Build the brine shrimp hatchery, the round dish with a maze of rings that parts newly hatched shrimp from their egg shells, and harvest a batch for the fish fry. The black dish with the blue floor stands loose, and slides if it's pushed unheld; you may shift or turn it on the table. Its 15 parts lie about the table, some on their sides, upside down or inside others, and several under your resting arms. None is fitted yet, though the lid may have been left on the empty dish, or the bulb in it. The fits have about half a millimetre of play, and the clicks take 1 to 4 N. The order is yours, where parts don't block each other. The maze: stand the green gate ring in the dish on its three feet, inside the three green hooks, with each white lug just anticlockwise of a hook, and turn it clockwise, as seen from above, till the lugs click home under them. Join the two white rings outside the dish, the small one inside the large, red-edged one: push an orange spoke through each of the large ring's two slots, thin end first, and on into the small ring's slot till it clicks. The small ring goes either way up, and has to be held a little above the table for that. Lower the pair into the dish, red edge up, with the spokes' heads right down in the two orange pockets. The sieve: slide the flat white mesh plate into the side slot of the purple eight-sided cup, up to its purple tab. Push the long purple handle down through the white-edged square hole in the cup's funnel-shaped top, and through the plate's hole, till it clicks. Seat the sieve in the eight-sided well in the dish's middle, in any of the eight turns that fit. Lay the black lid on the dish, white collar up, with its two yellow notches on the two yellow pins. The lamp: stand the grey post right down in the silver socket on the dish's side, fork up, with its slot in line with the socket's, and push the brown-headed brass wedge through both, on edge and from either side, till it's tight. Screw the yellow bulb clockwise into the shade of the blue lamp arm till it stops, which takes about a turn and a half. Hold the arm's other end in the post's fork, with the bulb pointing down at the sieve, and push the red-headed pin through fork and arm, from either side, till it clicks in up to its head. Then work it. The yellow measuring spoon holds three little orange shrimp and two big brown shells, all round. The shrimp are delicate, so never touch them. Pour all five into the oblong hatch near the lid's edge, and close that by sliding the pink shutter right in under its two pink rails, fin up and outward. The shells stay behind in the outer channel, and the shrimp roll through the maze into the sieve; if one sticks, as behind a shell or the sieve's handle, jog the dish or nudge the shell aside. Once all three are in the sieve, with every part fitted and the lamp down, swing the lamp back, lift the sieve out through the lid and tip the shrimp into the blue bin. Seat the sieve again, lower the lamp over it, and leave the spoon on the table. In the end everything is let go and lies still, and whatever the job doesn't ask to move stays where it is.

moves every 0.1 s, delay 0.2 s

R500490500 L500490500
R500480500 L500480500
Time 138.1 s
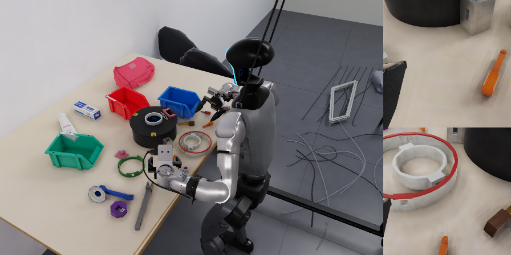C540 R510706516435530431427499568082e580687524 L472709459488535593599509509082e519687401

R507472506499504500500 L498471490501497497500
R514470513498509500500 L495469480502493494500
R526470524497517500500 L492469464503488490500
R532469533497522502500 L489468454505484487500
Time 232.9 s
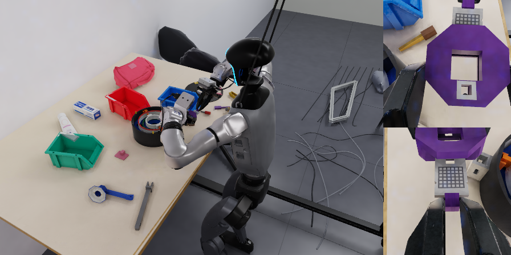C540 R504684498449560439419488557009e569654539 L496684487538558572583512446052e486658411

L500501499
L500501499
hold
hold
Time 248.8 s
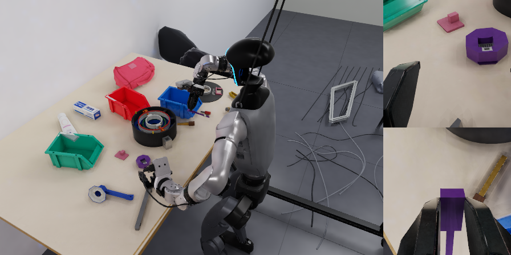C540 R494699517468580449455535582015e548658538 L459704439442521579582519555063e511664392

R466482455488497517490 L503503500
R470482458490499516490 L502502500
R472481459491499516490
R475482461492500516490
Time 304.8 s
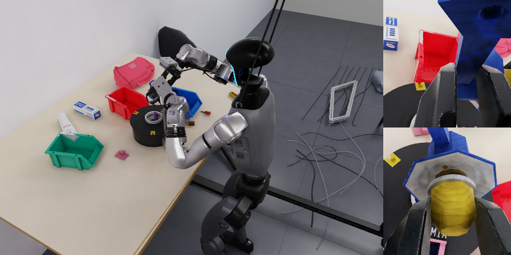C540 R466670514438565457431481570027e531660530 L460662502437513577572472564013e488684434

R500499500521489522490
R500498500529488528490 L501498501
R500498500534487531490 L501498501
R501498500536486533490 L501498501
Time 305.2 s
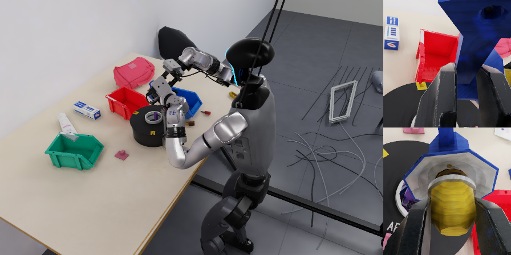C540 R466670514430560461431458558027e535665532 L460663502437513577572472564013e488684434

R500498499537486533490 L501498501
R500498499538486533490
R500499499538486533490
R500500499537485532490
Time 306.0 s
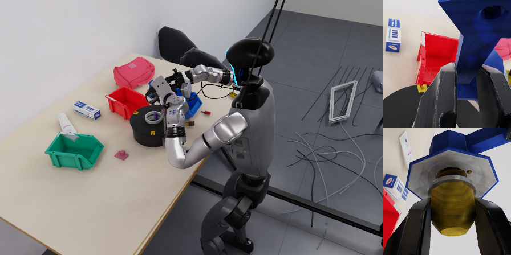C540 R465668514407520471488405473027e550673536 L460662501436512576571472564013e488684434

R501503501529490524490 L500503500
R501502500526491522490 L500503500
R501502501516494513490 L501503500
R500501501507498506490
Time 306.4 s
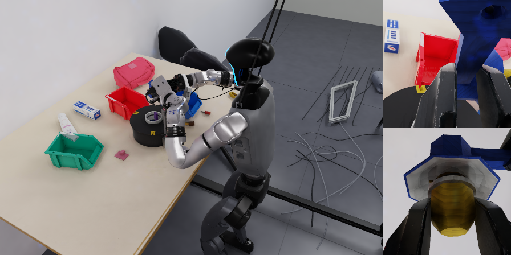C540 R465668514408502462523423440027e552673536 L460661501437512576572472564014e488684434

hold
hold
hold
R501501502492502493490
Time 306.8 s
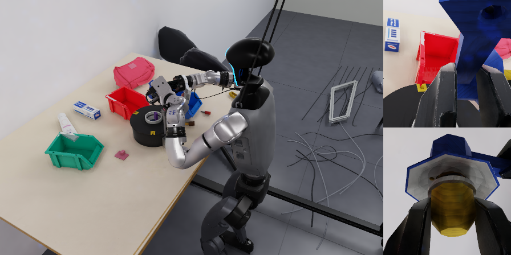C540 R465669514409499458531432433027e551673536 L460662501437513576572472564014e488684434

R501501502485505487490
R501501501474509477490
R501500502468512472490
R501500501463513468490
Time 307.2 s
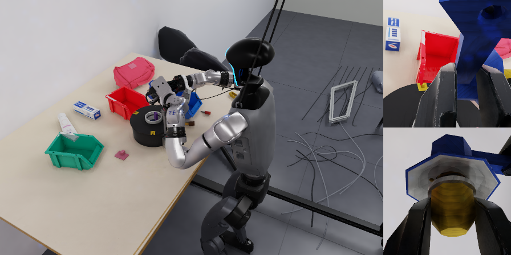C540 R465669514408504461522423440027e551673536 L460662501437513576572472564014e488684434

R501500501461514467490
R501500501461515466490
R502500501461515466490
R502501502461515466490
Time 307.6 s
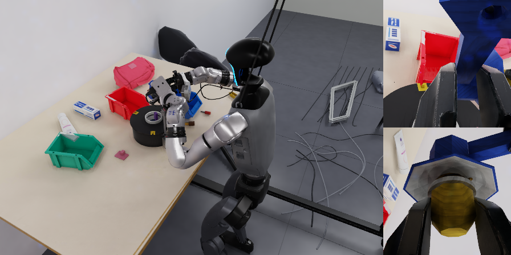C540 R465669513407524471483405475027e549673535 L460662501437513576571472564014e488684434

R502502502461515466490
R501502501462514467490
R501503502462515467490
R501503501463514468490
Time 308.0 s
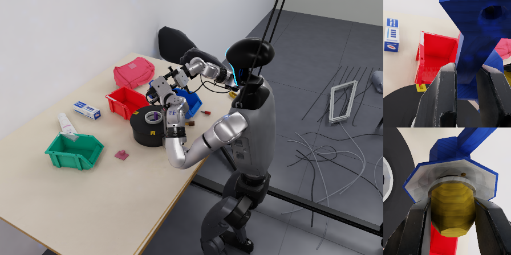C540 R465669513415545472450415516027e542671534 L460662501437512577572472564014e488684434

R501503501464514469490
R501503501469512473490
R501502501473510477490
R501502501484506486490
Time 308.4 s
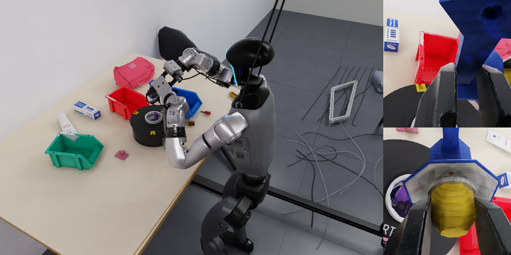C540 R465669513431562461430459559027e533664531 L460662501437512577572472564014e488684434

R501501501492503493490
R501501500497501498490
hold
hold
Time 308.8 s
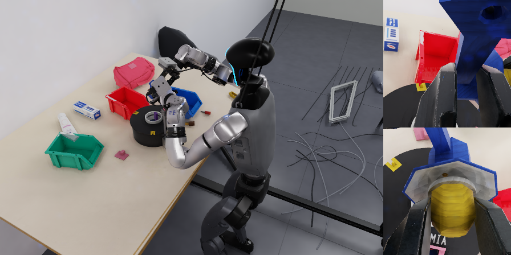C540 R465670513438564454430481569027e530661529 L460662501437513577572472564014e488684434

R500500499498500500517
R500500499499500500517
R500500500499500500514
L497500498
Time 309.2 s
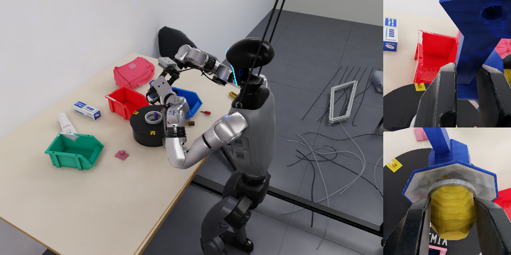C540 R465670513438564454430482569028e530661529 L460662502438513577572472563014e488684434

L497500498
L497500498
L497500498
R501500502514493517500 L497500499
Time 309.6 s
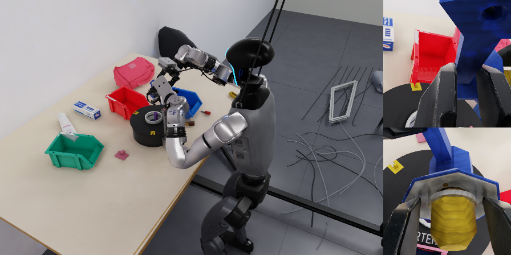C540 R465669513438564453430482569042e531662529 L461662502439512578573471562014e488684434

R501500504527486534500 L497500499
R501496501538479547500 L497501498
R501489498541476550500 L497500498
R501488497542473549500 L498499499
R501491497543472547500 L498500499
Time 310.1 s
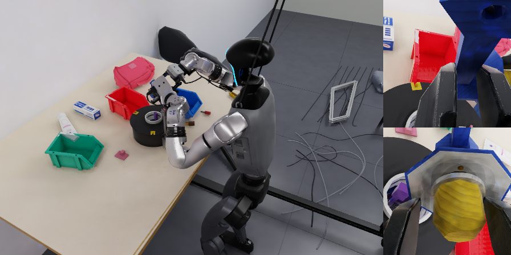C540 R465673514427554458432448552042e537670532 L461662502439513578573472562014e488684434

R501494499544471544500 L498500499
R503500499546471540500 L498501499
R504503498547471537500 L499501499
R504505499548471535500
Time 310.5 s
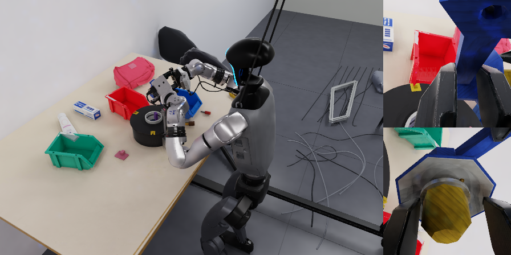C540 R464668514416527452476404488042e544673534 L461662502439512578573471562014e488684434

R504507501550473533500 L500502500
R504507503551475532500 L501502500
R503506504535484520500
R501505503519493509500
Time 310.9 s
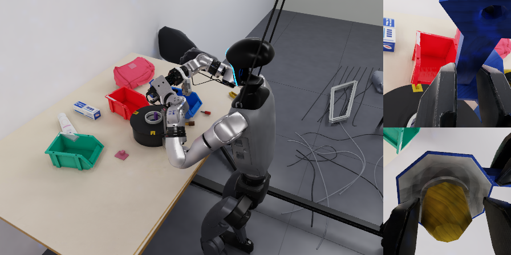C540 R465668513425522438530428438043e540666534 L461662502438512578573471562014e488684434

R501502502506499503460
R500498503502500502460
R500497502501500502469
R500497502501500501469
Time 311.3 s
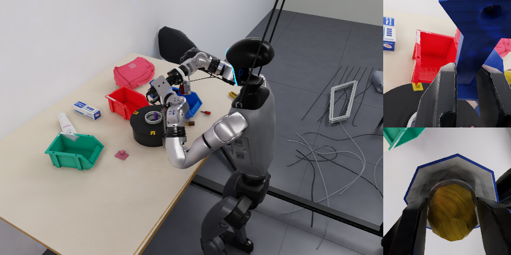C540 R465670513428528436544447427032e540663535 L461662502438513578573471562014e488684434

R500497502501501501469
R499497501489505491490
R499498500477509480490
R499498500463513468490
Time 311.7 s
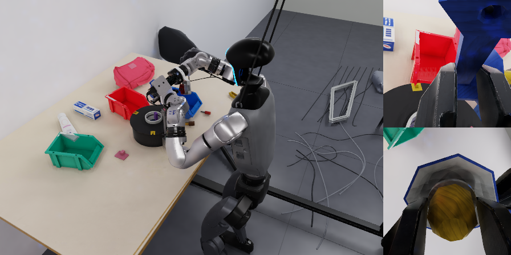C540 R466670513428528436544447428032e539663535 L461662502438512578573471562014e488684434

R500498500457515463490
R501497501454516461490
R501496502453517461490 L501498501
R500497503452518460490
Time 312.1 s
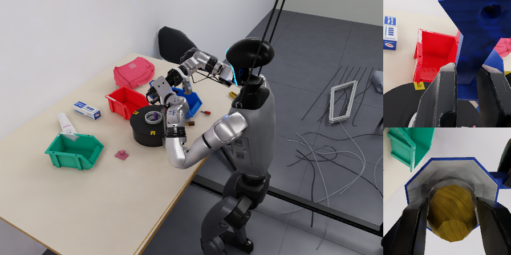C540 R465670512429529436507413452032e536665533 L461662502438513577572472563013e488684434

R499498502452518458490
R500499502452518457490
R500500502452518457490
R500501501454517459490
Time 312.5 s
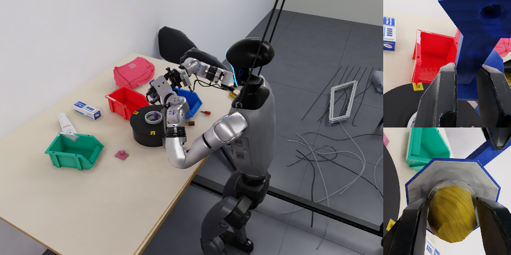C540 R465670512429528436465406498032e538670532 L461662502438513578573471563013e488684434

R500501500455516460490
R500501501459515464490
R500501501463514467490
R500501501471511474490
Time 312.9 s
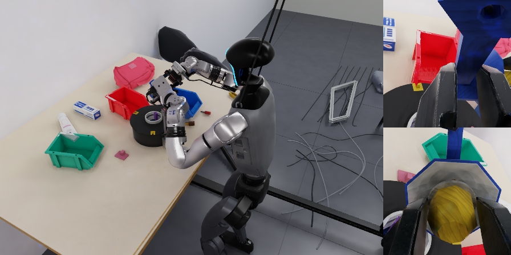C540 R465669512429527435431455557032e540671533 L461662502438513578573471562013e488684434

R500501501478508480490
R500501501487505489490
R500501500494502495490
hold
